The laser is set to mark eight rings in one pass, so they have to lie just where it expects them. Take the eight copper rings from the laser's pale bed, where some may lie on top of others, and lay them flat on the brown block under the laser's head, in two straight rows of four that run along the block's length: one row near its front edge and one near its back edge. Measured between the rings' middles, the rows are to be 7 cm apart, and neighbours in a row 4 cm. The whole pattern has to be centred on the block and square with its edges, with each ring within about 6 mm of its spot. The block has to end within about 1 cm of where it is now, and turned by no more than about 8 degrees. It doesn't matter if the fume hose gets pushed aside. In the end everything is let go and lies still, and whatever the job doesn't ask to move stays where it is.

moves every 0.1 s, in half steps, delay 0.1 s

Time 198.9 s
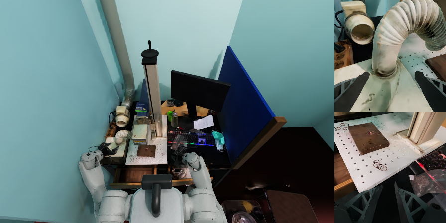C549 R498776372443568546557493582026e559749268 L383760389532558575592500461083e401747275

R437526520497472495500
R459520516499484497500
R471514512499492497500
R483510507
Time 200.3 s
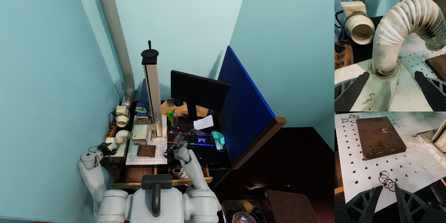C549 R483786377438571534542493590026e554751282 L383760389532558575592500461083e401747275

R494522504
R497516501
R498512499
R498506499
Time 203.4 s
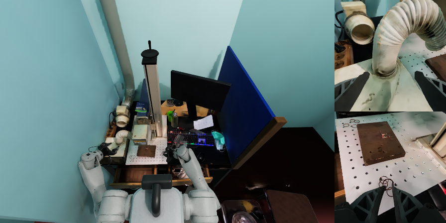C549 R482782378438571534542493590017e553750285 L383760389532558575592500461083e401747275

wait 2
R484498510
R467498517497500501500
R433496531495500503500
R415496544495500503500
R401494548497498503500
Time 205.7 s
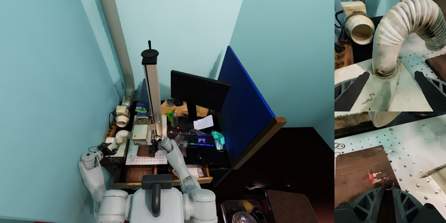C549 R451785394436571530542500591017e528747304 L383760389532558575592500461083e401747275

R500498500500500500513
R508482496500500500508
R517468493
R553472477
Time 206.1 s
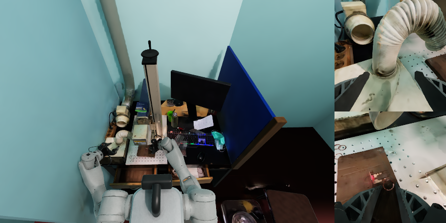C549 R452783394436571530542500591029e530748303 L383760389532558575592500461083e401747275

R584482462
R603496453
R604500451e562516436
R596506455e551512439
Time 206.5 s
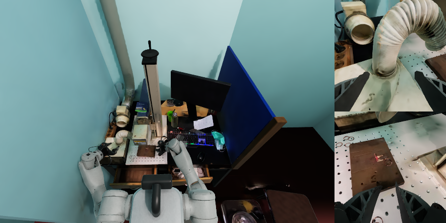C549 R468780387436571530542499591029e541750297 L383760389532558575592500461083e401747275

R586508460
R567508467
R555510473
R536506480
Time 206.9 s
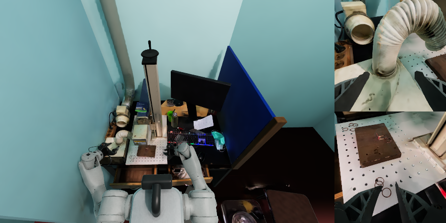C549 R484781380436571530542499591029e550751287 L383760389532558575592500461083e401747275

R526506485
R511502491
R504502495
hold
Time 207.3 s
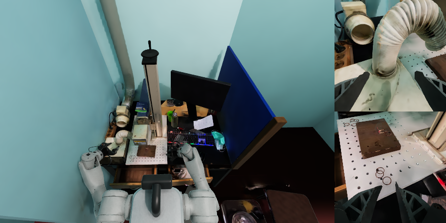C549 R488782378436571530542499591029e553751284 L383760389532558575592500461083e401747275

hold
R492510499
R482520505
R477528505
R481528507
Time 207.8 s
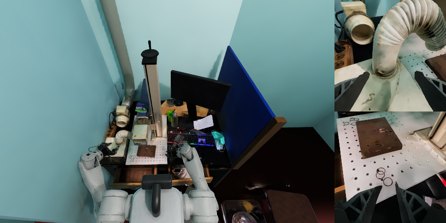C549 R486784378436571530542500591029e551751284 L383760389532558575592500461083e401747275

R487526506
R490522505
R493516502
R495512503
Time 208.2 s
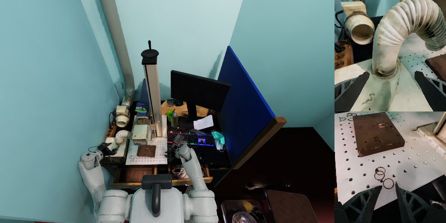C549 R484789379436571530542500591029e549752284 L383760389532558575592500461083e401747275

R497508501
R499504502
R500504500
R500504500
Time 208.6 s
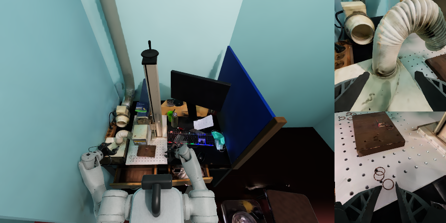C549 R484790379436571530542500591029e549752284 L383760389532558575592500461083e401747275

R500504500
R500504500
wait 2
R500504500500500500484
R500504500500500500484
R502502501500502500490
hold
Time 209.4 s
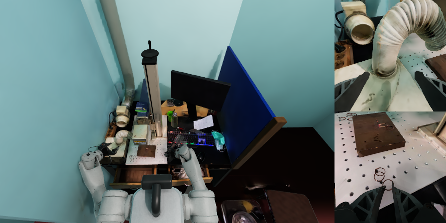C549 R483790379435570530542500591017e549752284 L383760389532558575592500461083e401747275

R503488499
R501474498
R498460499500498500507
R499454502
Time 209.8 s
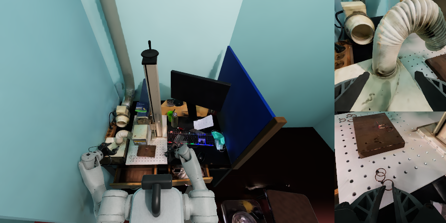C549 R484788379436571530543501590017e549752284 L383760389532558575592500461083e401747275

R499464504
R499478504
R499488502
R497492501
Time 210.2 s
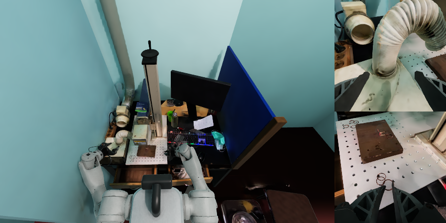C549 R484783379436571530542500591017e550751286 L383760389532558575592500461083e401747275

R498494499
R497494501
R497494501
R498496499
R498496499
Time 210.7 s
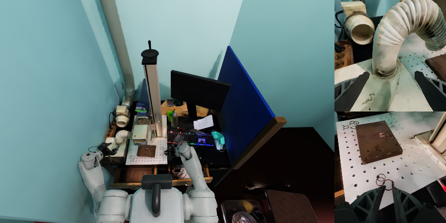C549 R484782379436571530542500591017e550751286 L383760389532558575592500461083e401747275

hold
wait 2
R482498498
R465498497
R430496496
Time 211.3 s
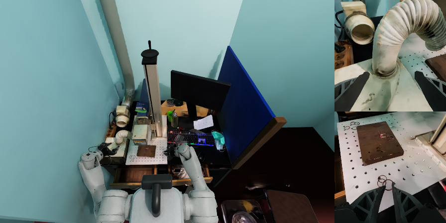C549 R482782379436571529542500591017e549752286 L383760389532558575592500461083e401747275

R407494495
R389494492
R391496493
R404502492
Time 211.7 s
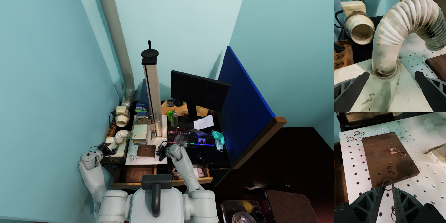C549 R464781378436571530542500591017e539753288 L383760389532558575592500461083e401747275

R420508493e434502498
R451518497e447502489
R470524495
R494522500
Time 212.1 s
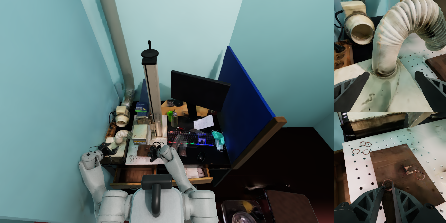C549 R450783377436571530541500591017e528753289 L383760389532558575592500461083e401747275

R498512499
R500506500
R500504500
hold
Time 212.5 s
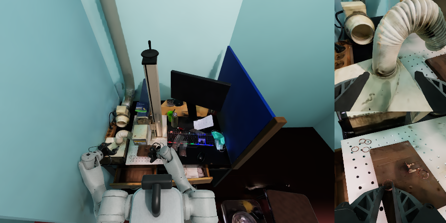C549 R449785377436571529541500591017e527753288 L383760389532558575592500461083e401747275

hold
R501500503500502500514
R501500503500502500513
R511484499500500500508
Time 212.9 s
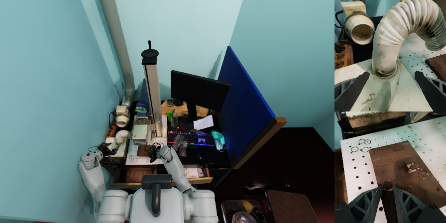C549 R449785377436571530542500591025e528753288 L383760389532558575592500461083e401747275

R521468498
R564470504497496501500e533500502
R599480506497492501500e554498502
R615494509496492501500
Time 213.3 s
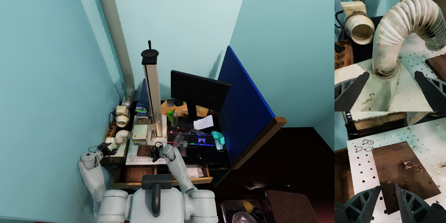C549 R457781376434571526539502592029e532753289 L383760389532558575592500461083e401747275

R603500506493488502500
R584504506493488502500
R571508508493488502500
R547506504493488502500e560478528
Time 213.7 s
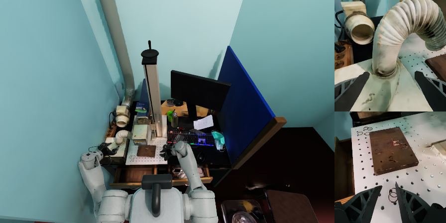C549 R476781376431571517531507595029e544751291 L383760389532558575592500461083e401747275

R536504507496492501500e560476530
R520504502499494497500
R504500499
hold
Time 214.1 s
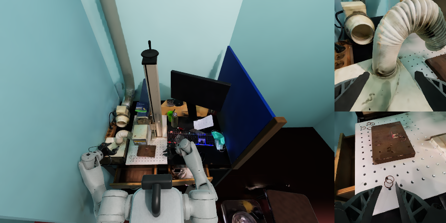C549 R482782377430570512526510596029e552748295 L383760389532558575592500461083e401747275

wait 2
R491508503
R481520507
R477526505
R480526504e504496508
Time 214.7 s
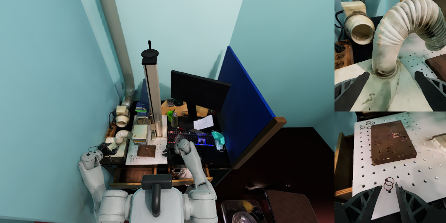C549 R479784377430570511525510596029e551748296 L383760389532558575592500461083e401747275

R486524504e510494507
R495524503
R496518501
R496512501
